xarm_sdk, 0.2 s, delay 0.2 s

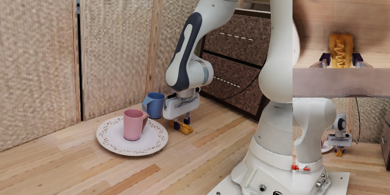R 365 -61 25, -20 0 -98, 7 -100 -1, 51. Camera -153 626 505, 68 -62 -41, -64 -76 9
arm.set_servo_cartesian([365.3, -61.0, 25.4, -179.3, 11.7, 4.2])
arm.set_gripper_position(542)

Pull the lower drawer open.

arm.set_servo_cartesian([359.2, -55.9, 18.4, -179.8, 11.6, 3.1])
arm.set_gripper_position(850)
